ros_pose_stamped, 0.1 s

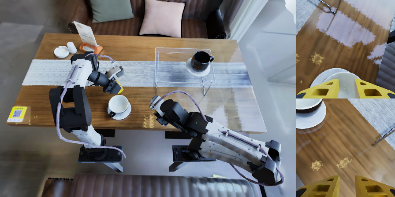R 176 -50 148, 62 41 -67, 72 -65 26, 15. L 284 135 158, -1 -71 -71, -84 -37 38, 15. Camera -152 22 873, 47 -3 -88, -1 -100 2
right_pose: {position: {x: 0.1757, y: -0.0502, z: 0.1483}, orientation: {x: -0.814, y: -0.416, z: -0.403, w: 0.047}}
right_gripper: {position: 0.0149}
left_pose: {position: {x: 0.2842, y: 0.1354, z: 0.1578}, orientation: {x: 0.808, y: -0.446, z: 0.182, w: 0.338}}
left_gripper: {position: 0.0153}

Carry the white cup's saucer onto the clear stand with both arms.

right_pose: {position: {x: 0.1735, y: -0.0291, z: 0.1361}, orientation: {x: -0.784, y: -0.452, z: -0.424, w: -0.014}}
left_pose: {position: {x: 0.2844, y: 0.1826, z: 0.1503}, orientation: {x: 0.846, y: -0.357, z: 0.170, w: 0.357}}
left_gripper: {position: 0.0155}
